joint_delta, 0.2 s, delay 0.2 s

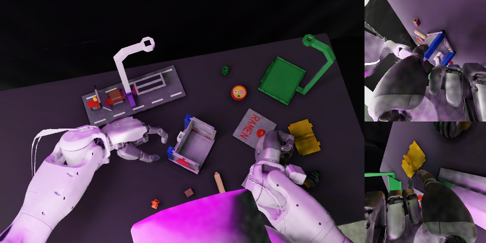R joints -4 -30 63 108 141 51 -7, 355 -323 33, 18 -85 -50, -98 -11 -15, 24, tips -48 -77 199, -46 -108 198, -28 -77 98, -6 -78 91, 12 -85 82. L joints 53 -42 21 77 -103 14 33, 404 50 84, -39 -58 -72, 84 -55 -2, 38, tips -49 74 197, -48 120 197, -26 79 99, -6 81 93, 13 87 83. Camera 172 34 1059, 29 -6 -96, -21 -98 0

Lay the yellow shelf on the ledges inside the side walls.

R497496522473515464492503t500499500i500501500 L500500499500501500500503t500501500i500499500
